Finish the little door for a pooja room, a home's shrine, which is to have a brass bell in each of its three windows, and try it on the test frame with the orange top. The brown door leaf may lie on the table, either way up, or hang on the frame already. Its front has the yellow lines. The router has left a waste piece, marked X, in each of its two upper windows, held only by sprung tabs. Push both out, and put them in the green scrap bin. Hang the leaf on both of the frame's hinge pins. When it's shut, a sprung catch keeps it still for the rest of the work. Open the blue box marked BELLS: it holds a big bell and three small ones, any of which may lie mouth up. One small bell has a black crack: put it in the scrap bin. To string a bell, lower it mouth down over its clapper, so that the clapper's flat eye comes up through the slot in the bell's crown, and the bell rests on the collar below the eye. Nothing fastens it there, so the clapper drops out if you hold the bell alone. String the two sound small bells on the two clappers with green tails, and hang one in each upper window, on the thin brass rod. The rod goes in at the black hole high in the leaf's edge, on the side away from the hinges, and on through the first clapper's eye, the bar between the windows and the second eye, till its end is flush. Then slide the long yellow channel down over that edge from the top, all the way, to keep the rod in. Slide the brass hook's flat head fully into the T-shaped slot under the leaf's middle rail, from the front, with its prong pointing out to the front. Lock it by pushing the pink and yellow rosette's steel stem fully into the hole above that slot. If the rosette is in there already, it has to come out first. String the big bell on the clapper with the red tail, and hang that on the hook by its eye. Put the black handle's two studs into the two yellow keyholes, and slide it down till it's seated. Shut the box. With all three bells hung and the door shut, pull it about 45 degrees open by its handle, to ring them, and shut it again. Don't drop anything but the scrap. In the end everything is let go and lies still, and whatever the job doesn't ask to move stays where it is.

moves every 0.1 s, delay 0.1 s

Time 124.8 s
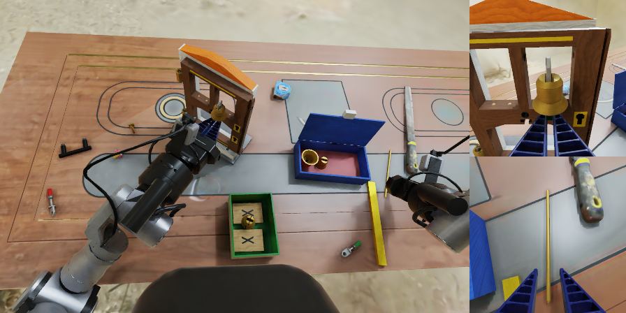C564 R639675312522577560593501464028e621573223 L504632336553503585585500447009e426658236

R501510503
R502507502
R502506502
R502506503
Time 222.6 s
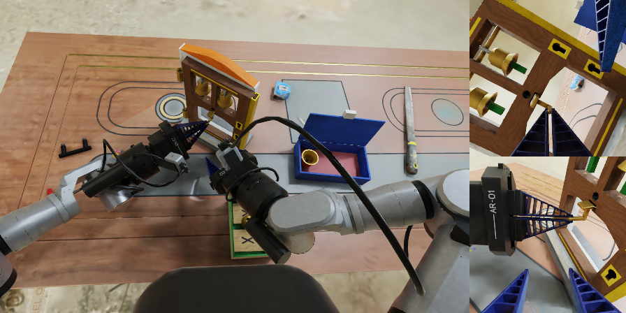C564 R502652322446539574577487563049e597590269 L497645340583488554536586464006e402629250

L496501492500498501495
L497501495
L501501500
L502501505
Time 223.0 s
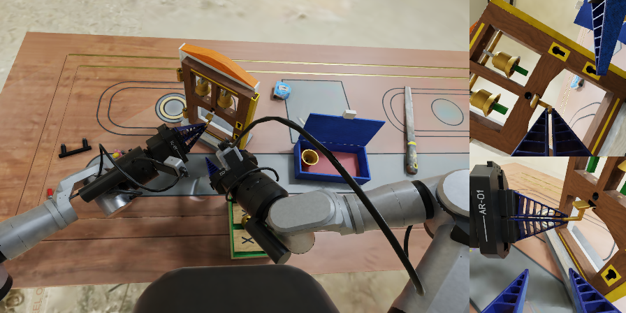C564 R502652322446539574577487563049e597590269 L496645338582489556536586465006e400630248

L503501506
L502502502
hold
L501501499
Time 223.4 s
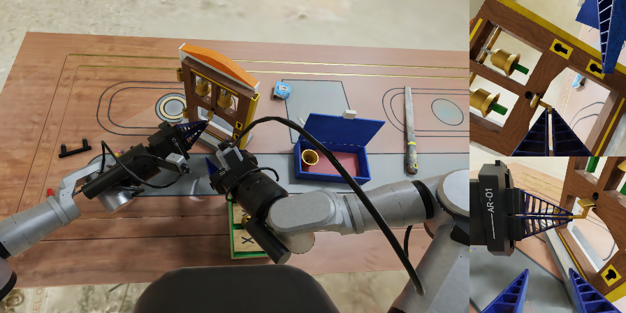C564 R502652322446539574577487563049e597590269 L497645340582489556536586465006e401630250

hold
hold
L500502499
L500502499
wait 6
L501501499
L502501502
L503500505
